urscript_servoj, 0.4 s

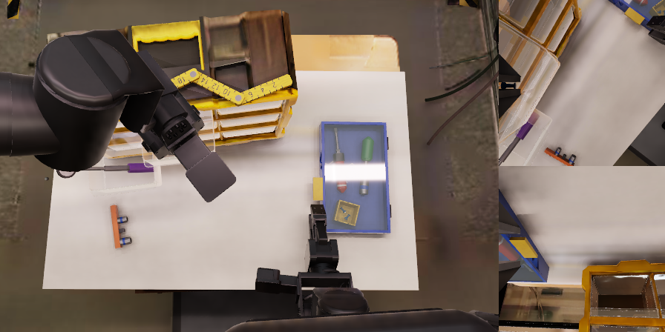R joints -1 -26 82 -102 21 74 -40, 227 -90 70, 87 -2 -50, 50 -1 87, 28. L joints -118 46 -137 -132 9 24 -54, 329 157 306, 1 0 -100, -61 79 0, 7. Camera 164 49 975, 18 0 -98, -1 -100 0
servoj([-0.0159, -0.4582, 1.4381, -1.7832, 0.3621, 1.2913, -0.7023]) # right
rq_move(188) # right
servoj([-2.0651, 0.7965, -2.3964, -2.3083, 0.1600, 0.4272, -0.9433]) # left
rq_move(238) # left

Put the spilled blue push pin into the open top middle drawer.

servoj([-0.0117, -0.4582, 1.4341, -1.7829, 0.3753, 1.2896, -0.6944]) # right
servoj([-2.0454, 0.7875, -2.4069, -2.3035, 0.1539, 0.4323, -0.9267]) # left
rq_move(255) # left
